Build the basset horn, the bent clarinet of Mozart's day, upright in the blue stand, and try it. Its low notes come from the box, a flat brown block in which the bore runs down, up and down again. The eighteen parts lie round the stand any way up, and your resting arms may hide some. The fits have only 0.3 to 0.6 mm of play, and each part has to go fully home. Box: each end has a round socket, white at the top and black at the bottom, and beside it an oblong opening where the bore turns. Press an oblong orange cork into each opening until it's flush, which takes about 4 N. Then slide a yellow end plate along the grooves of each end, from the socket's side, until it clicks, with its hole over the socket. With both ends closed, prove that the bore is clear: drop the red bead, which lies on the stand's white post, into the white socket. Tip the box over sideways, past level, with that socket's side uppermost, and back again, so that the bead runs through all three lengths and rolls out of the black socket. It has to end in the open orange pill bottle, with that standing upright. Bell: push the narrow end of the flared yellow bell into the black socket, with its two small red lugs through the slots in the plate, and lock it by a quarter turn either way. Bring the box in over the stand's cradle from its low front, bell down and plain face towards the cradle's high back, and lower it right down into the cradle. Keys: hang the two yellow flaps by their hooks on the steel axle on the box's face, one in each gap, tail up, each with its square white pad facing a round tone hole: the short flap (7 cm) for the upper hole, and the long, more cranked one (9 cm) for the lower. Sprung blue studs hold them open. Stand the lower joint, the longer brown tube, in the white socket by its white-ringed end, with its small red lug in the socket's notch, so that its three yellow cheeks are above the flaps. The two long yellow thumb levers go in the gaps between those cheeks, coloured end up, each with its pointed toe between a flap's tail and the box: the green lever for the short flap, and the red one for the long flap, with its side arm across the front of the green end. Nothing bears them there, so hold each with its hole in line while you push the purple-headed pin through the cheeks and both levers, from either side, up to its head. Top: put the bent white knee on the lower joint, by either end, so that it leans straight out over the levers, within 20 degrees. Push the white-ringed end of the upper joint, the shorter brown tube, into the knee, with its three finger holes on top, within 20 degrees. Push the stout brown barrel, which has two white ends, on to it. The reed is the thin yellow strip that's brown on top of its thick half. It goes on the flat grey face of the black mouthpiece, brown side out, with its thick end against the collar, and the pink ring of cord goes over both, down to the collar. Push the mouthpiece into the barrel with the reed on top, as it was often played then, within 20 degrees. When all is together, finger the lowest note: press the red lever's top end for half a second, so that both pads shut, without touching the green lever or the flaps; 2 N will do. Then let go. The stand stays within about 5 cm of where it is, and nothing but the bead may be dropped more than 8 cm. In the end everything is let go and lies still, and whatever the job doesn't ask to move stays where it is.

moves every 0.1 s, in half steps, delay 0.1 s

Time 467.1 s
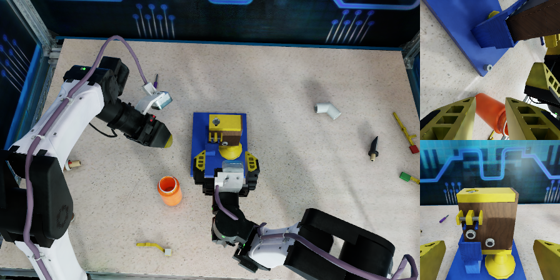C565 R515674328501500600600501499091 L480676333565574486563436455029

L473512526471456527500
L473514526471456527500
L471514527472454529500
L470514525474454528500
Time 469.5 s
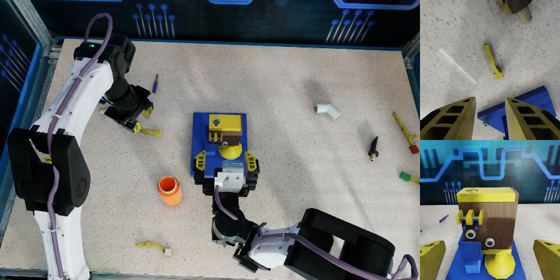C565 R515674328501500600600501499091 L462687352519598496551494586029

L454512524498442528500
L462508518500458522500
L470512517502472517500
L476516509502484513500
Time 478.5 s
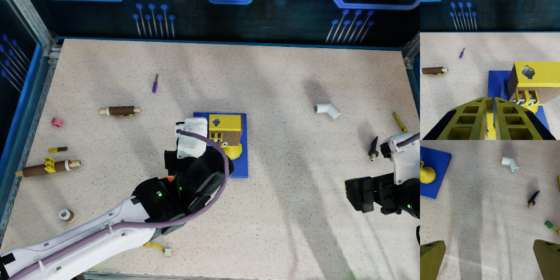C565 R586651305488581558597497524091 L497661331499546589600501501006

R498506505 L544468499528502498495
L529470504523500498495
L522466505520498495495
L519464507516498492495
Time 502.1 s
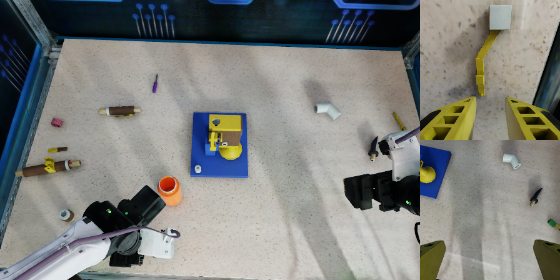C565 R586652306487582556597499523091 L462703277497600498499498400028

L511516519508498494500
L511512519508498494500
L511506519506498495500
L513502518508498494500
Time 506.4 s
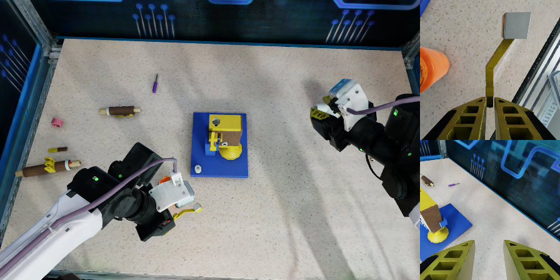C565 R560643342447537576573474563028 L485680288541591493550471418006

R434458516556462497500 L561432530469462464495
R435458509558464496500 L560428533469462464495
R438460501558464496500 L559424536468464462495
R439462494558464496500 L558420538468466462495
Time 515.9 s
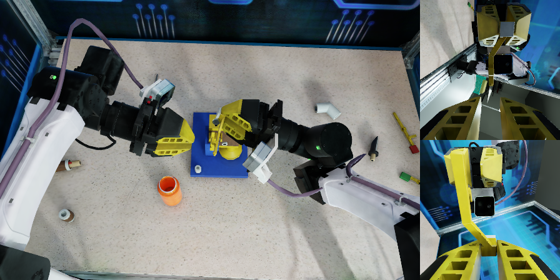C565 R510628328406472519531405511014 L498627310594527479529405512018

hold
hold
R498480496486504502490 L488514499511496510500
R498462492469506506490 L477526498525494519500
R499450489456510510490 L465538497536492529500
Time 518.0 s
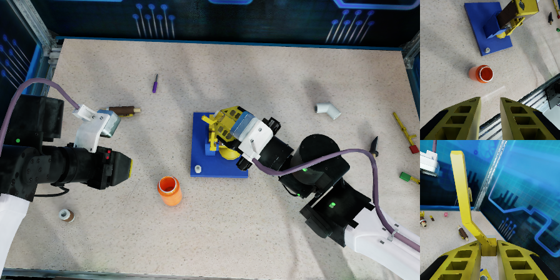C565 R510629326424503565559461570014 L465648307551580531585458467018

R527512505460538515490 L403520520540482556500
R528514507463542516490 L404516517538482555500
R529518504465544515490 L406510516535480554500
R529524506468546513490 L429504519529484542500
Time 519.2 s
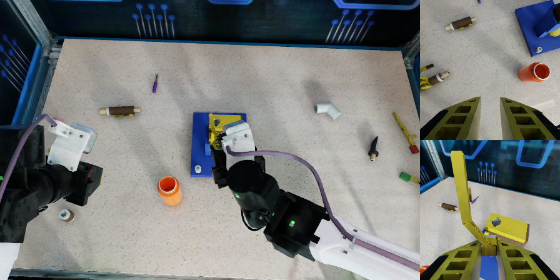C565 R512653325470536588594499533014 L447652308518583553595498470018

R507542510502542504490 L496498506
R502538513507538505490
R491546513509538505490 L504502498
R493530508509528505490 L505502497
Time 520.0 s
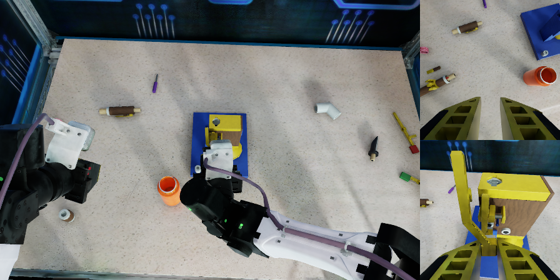C565 R509673327495537593600498506014 L446652309515582555596501472018

R516506501511514504490
R525498501510512502490
R529496500509510500490
R535502499505508497490
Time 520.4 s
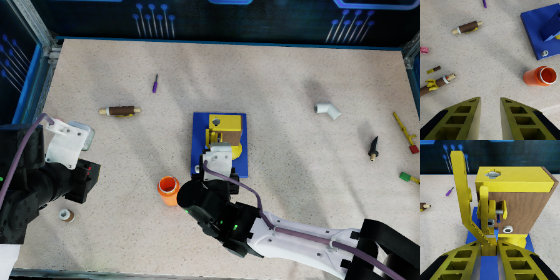C565 R508675327497535594600501502014 L446652309515582555596501472018

R539502499505508497490
R539498499505508497490
R536492501505506497490
R530486503505506497490
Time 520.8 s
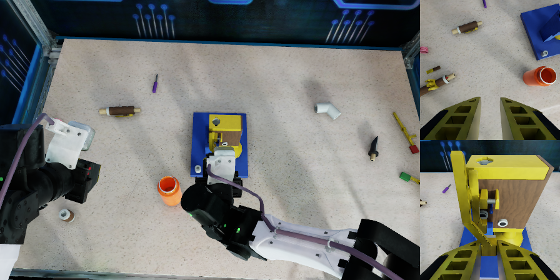C565 R511678326498535594600501502014 L446652309516582555596500472018

R526480503506506499490
R522478500506506499490
R521480499505506497490
R522480500505506497490
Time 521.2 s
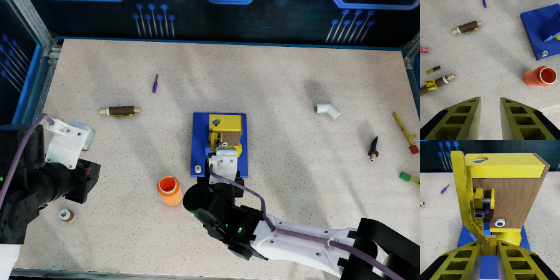C565 R511679327498535594600501501014 L446652309516582555596500472018

R520480499505504497490
R516482501504504498490
R510488502
R504496500
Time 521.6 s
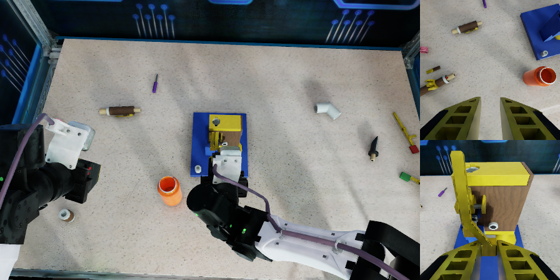C565 R514676327500533594600501500014 L446652309516582555596500472018

hold
hold
hold
hold
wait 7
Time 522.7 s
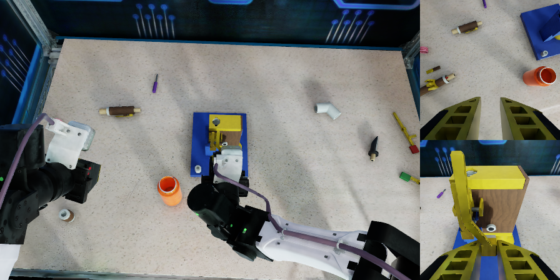C565 R514676327501533595600501499014 L446652309516582555596500472018

hold
hold
hold
R500502504501502502490
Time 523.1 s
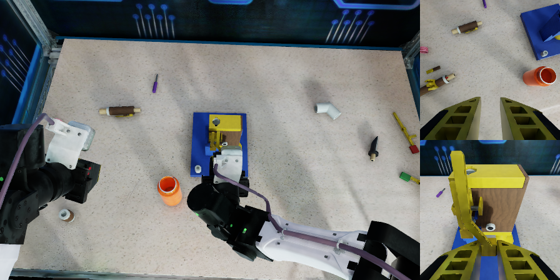C565 R515676327501533594600500499014 L446652309516582555596500472018

R501502506
R503506510503504501490
R502508513503506501490
R502508513503504501490
R501506511
R498506510
R497506508
R497508508
R497508508
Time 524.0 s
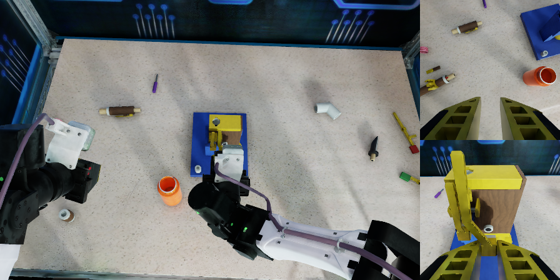C565 R515676327502533595600500498014 L446652309516582555596500472018

R496506506
R497502504
R496498502
R496496502
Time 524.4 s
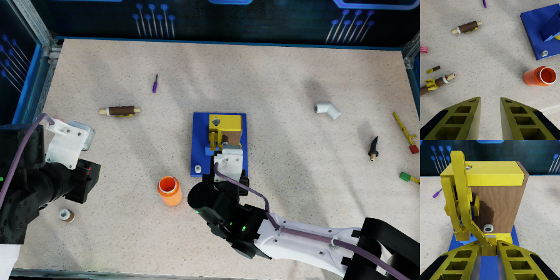C565 R515677328503532595600500497014 L446652309516582555596500472018

hold
hold
hold
R500498504
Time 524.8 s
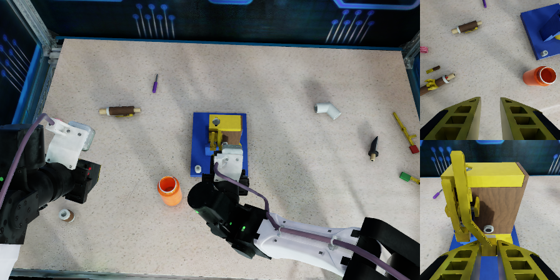C565 R515677328503532595600500497014 L446652309516582555596500472018

R499500507
R500502509
R500504509
R499506507
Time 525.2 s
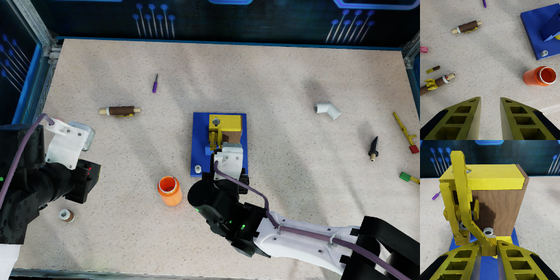C565 R515677329504531595600500496014 L446652309516582555596500472018

R496508506
R495506503
R496504500
R496502500
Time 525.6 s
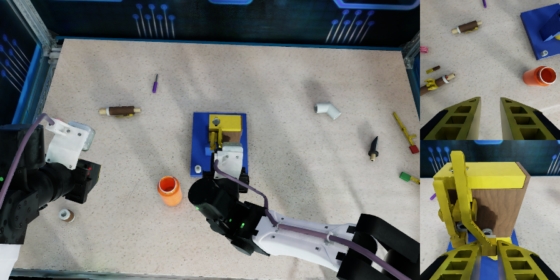C565 R515678330504531595600500496014 L446652309516582555596500472018

R496500500
R496502500
R496502500
R496502500
R496502500
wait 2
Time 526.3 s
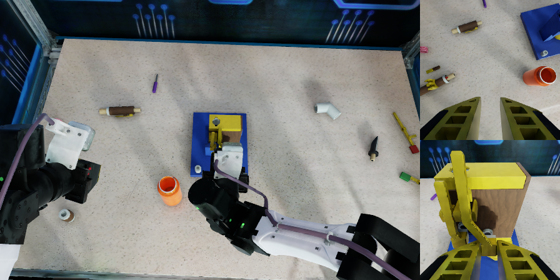C565 R515678330504531595600500496014 L446652309516582555596500472018

hold
hold
hold
hold
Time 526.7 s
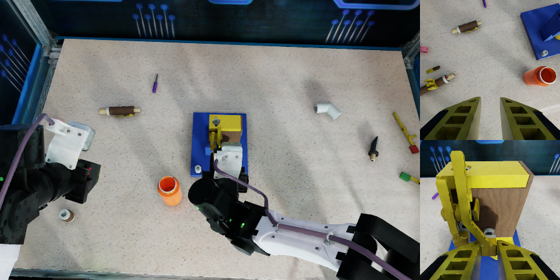C565 R515678330503532595600500497014 L446652309516582555596500472018

hold
R502500499
R502502499
R501504497
R499506494
R499510494
R498514492
R499514494
R501512493
R504508494
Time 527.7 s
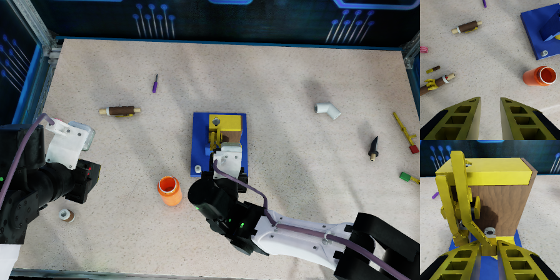C565 R515679330503532595600500497014 L446652309516582555596500472018

R503508492
R504508494
R504508494
R505508496
R506508495
R506508495
R506508495
R505508496
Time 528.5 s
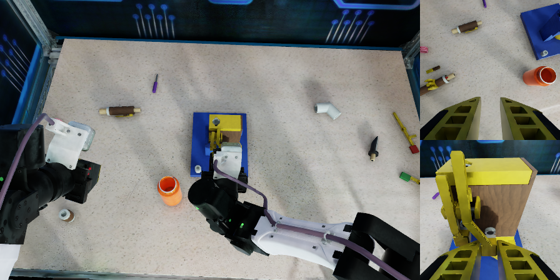C565 R515679330503531595600501497015 L446652309516582555596500472018

R505506496
R503502496
hold
hold
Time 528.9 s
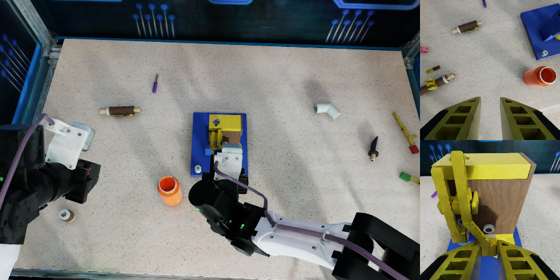C565 R515680330503532595600501497015 L446652309516582555596500472018

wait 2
R502502504
R502502508500500500490
R503502510
R501504511
R499506512
R497506512
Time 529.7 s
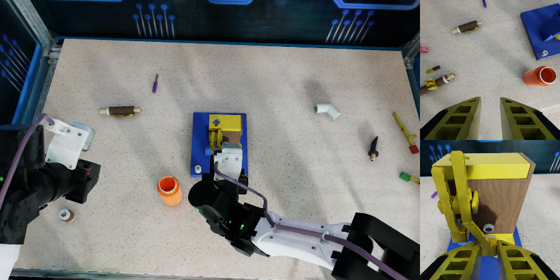C565 R515680330503531595600501497015 L446652309516582555596500472018

R498508510
R500510509
R498514505
R496516502
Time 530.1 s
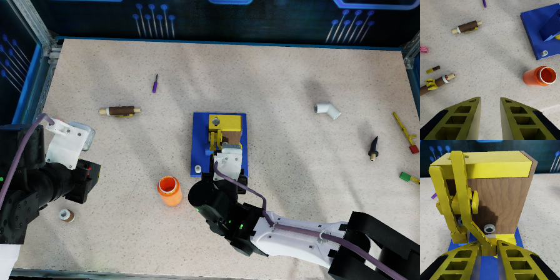C565 R515680330503531595600502496015 L446652309516582555596500472018

R497518499
R499520498
R500514500
R498510501
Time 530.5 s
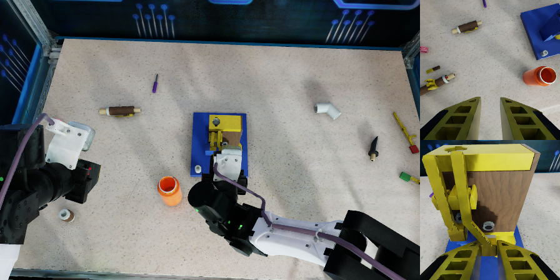C565 R515682330504531595600501496015 L446652309516582555596500472018

R499506503
R499506503
R499506503
R499506503
R499506503
R498506501
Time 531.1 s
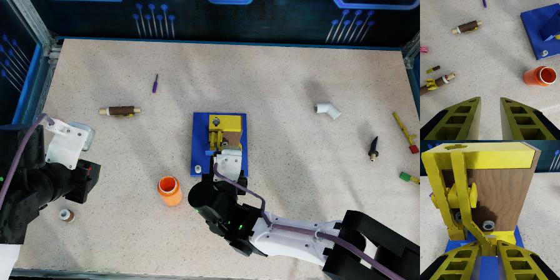C565 R515682330504531595600501496015 L446652309516582555596500472018

R498506501
R498506501
R498506501
R497506499
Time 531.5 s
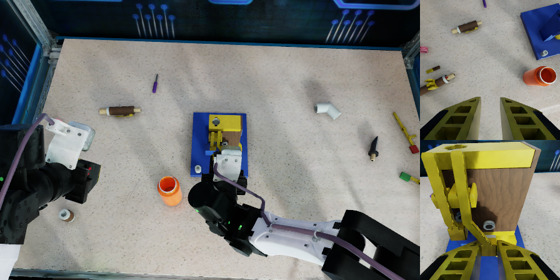C565 R515682330503531595600502496015 L446652309516582555596500472018

R496506497
R499502498497498499514
R500500500500500500508
R500498491500500500506
R498492481
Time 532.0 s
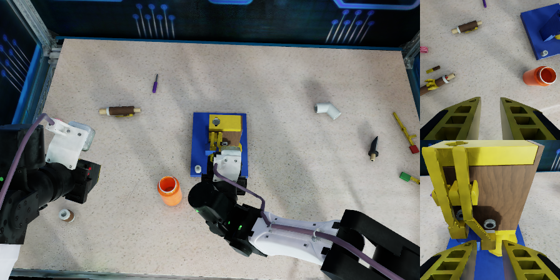C565 R515683330503531595600501496023 L446652309516582555596500472018

R499484476
R499478470
R504474471
R508468476504506505500
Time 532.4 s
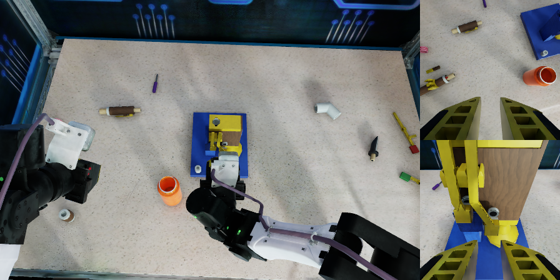C565 R513685327501533594600499499022 L446652309516582555596500472018

R512460479505508506500
R511452481508508507500
R511446481508510507500
R512446483509510509500
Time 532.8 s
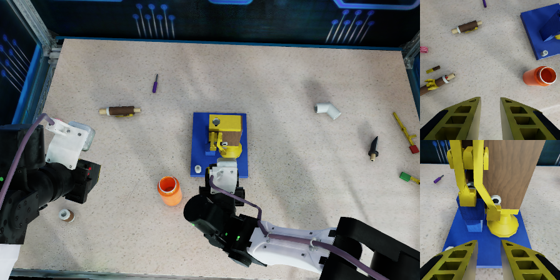C565 R513686324501535594600498500022 L446652309516582555596500472018

R513450489508510507500
R513450496511510508500
R513452498511510508500
R511452499511508508500
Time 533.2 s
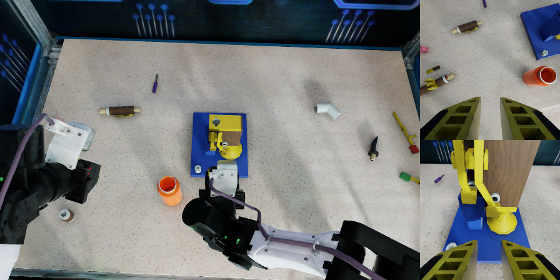C565 R513686322501535594600498500022 L446652309516582555596500472018

R511452499511508508500
R511452499509508509500
R506456499508506507500
R504472500504504505500
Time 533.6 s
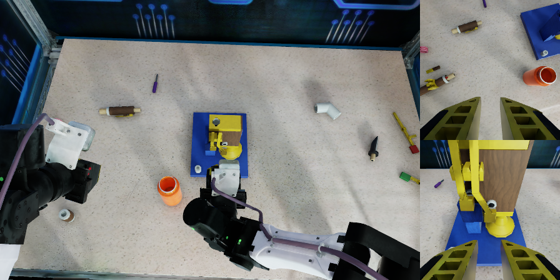C565 R514682322502533595600500498022 L446652309516582555596500472018

R502490499
hold
hold
hold
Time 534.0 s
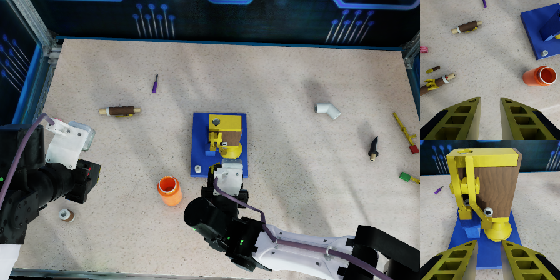C565 R515680322503531595600501496022 L446652309516582555596500472018

R496498502
R496498502
R496498502
R496498502
R496498502
R496498502
R496498502
R496498502 L491504509493486495530
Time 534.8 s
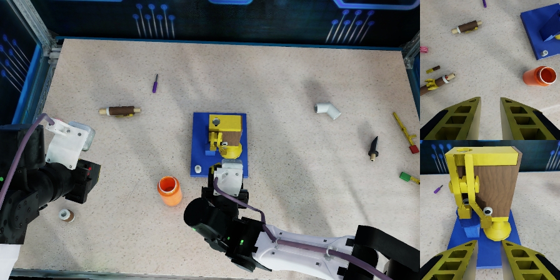C565 R515680322504531595600501496022 L446652309516582555596500472018

R496498502 L482510518486472489530
R496498502 L471514527481460485516
R496498500 L464506531483452484500
L456502532485446483500
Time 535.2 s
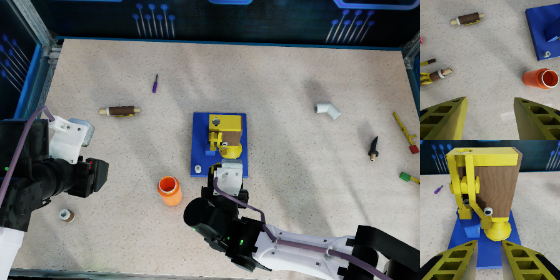C565 R515680322504531595600501496022 L445656311514586549598494482047

L455496531488444484500
L452500530488444484500
L449506529486444485500
L449508527486444485500
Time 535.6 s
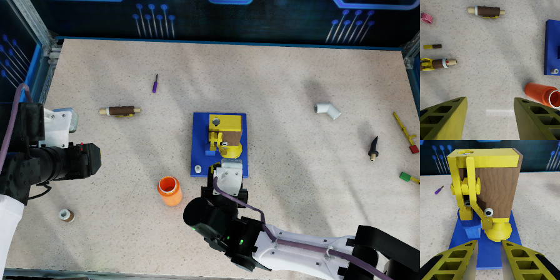C565 R515679322503531595600501496022 L439658316509589544599486507047

L449508527486444485500
L450508524486444485500
L448510521484444485500
L445512520484442485500
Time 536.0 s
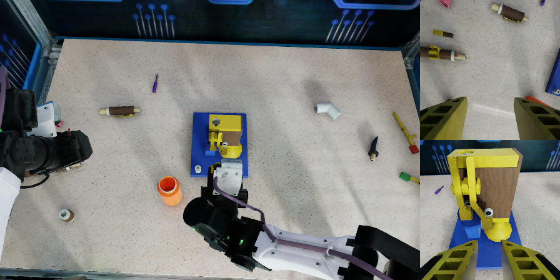C565 R515679322503531595600501496022 L432661320505592538592481533047

L444516518485442487500
L445518515485442487500
L444520513485442487500
L442520513485442487500
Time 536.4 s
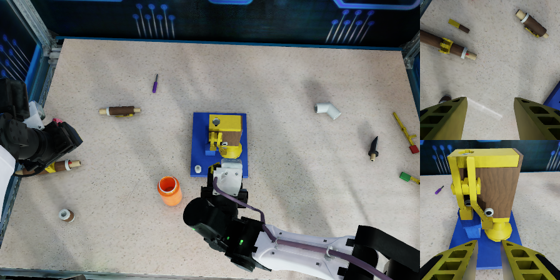C565 R515679322503531595600501496022 L425665323503595531579479558047

L441522511483442488500
L442524508484442490500
L441524506484442490500
L441526502482442491500
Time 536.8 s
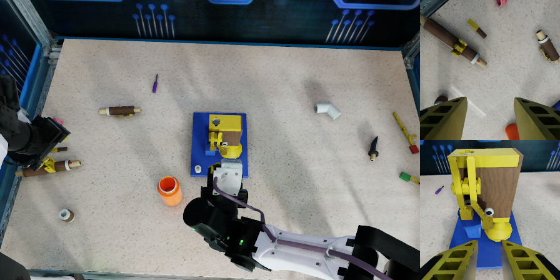C565 R514680322503531595600501496022 L418670326501597525560479577047

L438528501482440491500
L441532497482442491500
L441534493480440492500
L440534491480440492500
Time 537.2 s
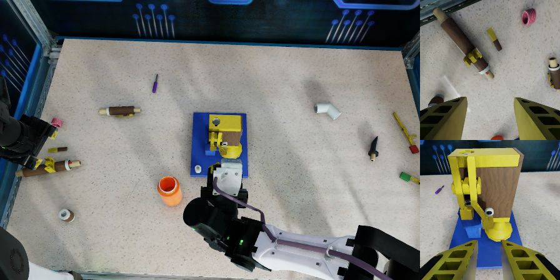C565 R514680322503531595600501496022 L410675328501598518536483592047

L440536491481440493500
L442538486481442493500
L442540481479442493500
L445540482480444494500
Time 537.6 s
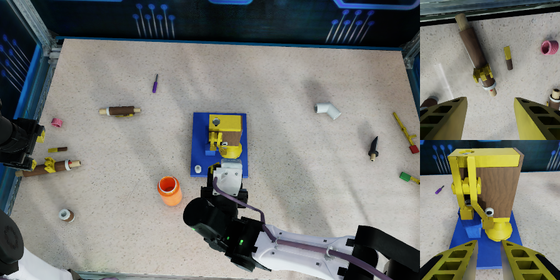C565 R514680322503531595600501496022 L402682328501599511510489599047

L451536481482450495500
L461532479482458495500
L469520482488468497500
L478518486488478499500
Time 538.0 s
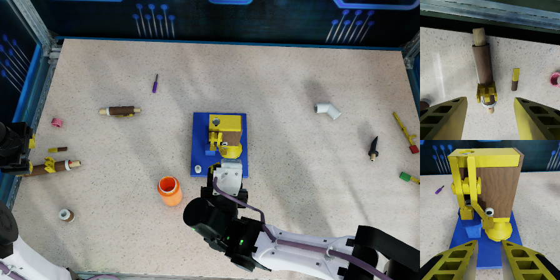C565 R514680322503531595600501496022 L396687327502600505488495599047

L485520487491486500500
L486524489491490500500
L486528489491492500500
L488532488491492500500
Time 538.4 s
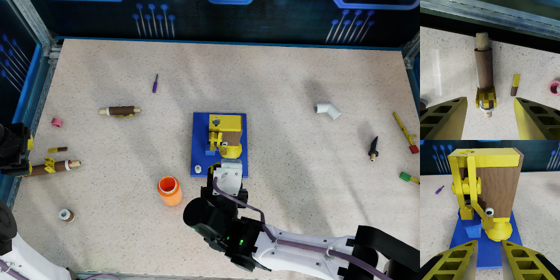C565 R514680322503531595600501496022 L395689327503600504484496599047

L489534486491492500500
L490534483491492500500
L491530482490494498500
L491526482490494498500
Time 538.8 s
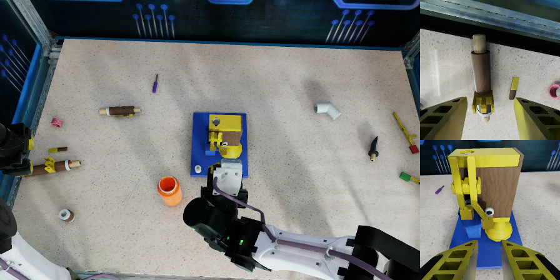C565 R514680322503531595600501496022 L394690328502600505483495598047

L491524482490494498500
L493522481490494498500
L492522479490494498500
L493518481490494498500
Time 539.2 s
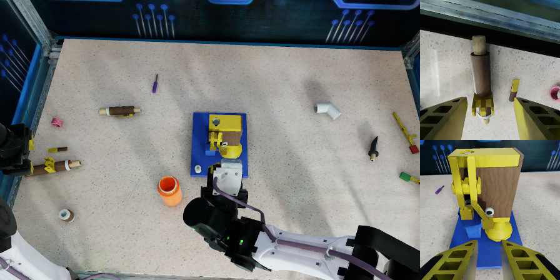C565 R514680322503531595600501496022 L394692328502600504482496598047

L496512487493496499500
L498504492
L502500495
L503498496
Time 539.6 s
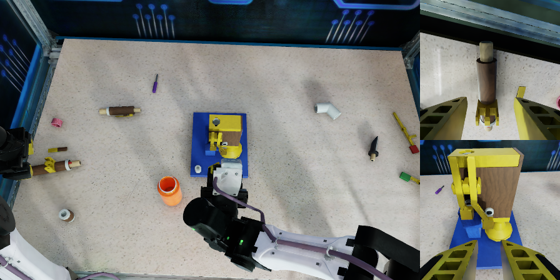C565 R514680322503531595600501496022 L393694326502600502480499598047

L505498496
L505498496
L505500496
L503498496
L505500496
L503500496
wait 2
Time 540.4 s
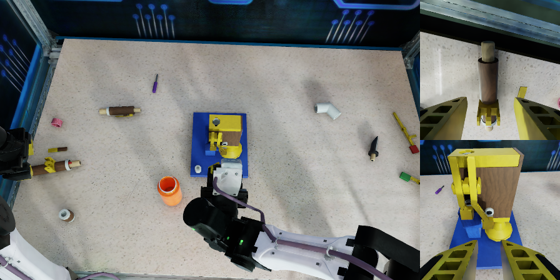C565 R514680322503531595600501496022 L393694326503600501480500598047

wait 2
L503508501
L505516502
L506520504
L503520510
L498514514
